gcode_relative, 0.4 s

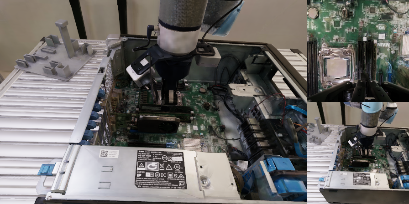R 375 -59 61, 0 -2 -100, 100 -5 0, 2. Camera 680 -119 392, -69 6 -72, 4 100 5

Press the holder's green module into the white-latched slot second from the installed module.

G91 G1 X0.7 Y0.2 Z-3.2 A0.0 B0.0 C0.0 S0.1
